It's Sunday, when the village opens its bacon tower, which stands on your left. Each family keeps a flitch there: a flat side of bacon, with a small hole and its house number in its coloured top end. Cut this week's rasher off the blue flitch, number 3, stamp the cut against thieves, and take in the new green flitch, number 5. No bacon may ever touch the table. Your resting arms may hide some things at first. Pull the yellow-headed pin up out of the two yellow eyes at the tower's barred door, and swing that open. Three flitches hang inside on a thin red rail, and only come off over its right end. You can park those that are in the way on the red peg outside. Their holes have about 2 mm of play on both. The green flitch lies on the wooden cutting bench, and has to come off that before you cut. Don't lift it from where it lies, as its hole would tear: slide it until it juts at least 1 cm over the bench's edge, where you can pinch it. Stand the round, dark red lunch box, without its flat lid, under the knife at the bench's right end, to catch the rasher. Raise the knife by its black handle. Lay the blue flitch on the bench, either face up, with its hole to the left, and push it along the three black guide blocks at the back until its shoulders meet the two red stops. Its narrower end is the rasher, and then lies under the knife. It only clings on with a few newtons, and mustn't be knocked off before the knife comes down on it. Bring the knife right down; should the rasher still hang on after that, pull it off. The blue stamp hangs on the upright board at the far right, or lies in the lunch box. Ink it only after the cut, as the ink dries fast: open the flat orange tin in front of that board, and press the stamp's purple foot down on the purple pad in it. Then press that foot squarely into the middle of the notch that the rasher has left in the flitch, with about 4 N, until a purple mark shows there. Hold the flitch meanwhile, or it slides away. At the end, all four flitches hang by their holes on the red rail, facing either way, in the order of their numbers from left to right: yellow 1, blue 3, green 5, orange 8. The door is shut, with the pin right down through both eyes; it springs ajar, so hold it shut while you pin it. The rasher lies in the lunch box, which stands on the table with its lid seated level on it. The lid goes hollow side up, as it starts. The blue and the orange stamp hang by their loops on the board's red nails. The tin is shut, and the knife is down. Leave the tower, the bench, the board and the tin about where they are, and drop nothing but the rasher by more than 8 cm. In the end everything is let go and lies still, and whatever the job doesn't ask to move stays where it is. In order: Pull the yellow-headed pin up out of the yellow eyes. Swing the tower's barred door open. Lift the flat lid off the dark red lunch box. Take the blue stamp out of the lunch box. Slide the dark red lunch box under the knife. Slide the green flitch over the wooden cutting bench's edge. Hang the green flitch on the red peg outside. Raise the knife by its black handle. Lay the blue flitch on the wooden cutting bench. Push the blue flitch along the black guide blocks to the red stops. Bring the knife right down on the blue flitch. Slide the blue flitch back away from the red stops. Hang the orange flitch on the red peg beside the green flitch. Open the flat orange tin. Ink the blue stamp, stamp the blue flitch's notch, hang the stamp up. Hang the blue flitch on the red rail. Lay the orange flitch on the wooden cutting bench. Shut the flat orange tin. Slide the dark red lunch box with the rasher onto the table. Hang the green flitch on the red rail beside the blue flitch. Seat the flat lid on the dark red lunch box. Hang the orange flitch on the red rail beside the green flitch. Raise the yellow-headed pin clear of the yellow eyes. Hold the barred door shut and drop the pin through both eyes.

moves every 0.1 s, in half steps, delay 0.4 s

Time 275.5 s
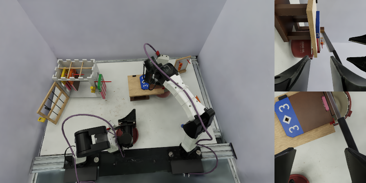C561 R531686367514576563598500479083 L494712336494500600497400499034

R478502507519454517478
R471494518521464519500
R456490531523470523500
R456504531519476521500
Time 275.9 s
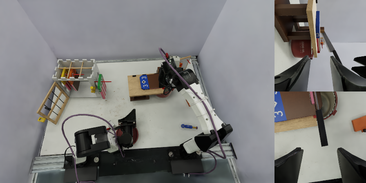C561 R543687359505578563600496497039 L494712336494500600497400499034

R458506527515480521500
R452490529519480521500
R448482527517480521500
R446480527517482521500
